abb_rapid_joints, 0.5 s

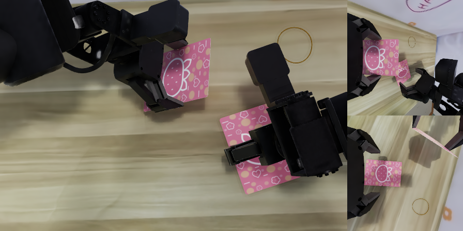R joints -30 -44 56 -111 -116 56 -68, 300 -119 44, 11 12 -99, 37 -93 -7, 106. L joints -68 39 -98 -91 44 21 -37, 401 14 71, -11 -65 -75, -99 5 11, 97. Camera 164 6 857, 22 3 -98, 1 -100 -2
T_ROB_R: MoveAbsJ [-30.5,-44.4,56.2,-110.7,-116.4,55.5,-68.2], vmax, fine, tool0;
T_ROB_R: g_MoveTo 106.3;
T_ROB_L: MoveAbsJ [-68.1,39.0,-97.9,-90.9,43.9,20.6,-37.0], vmax, fine, tool0;
T_ROB_L: g_MoveTo 97.0;

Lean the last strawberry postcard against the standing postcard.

T_ROB_R: MoveAbsJ [-32.3,-38.4,59.6,-100.6,-123.9,54.6,-78.6], vmax, fine, tool0;
T_ROB_R: g_MoveTo 106.6;
T_ROB_L: g_MoveTo 90.9;
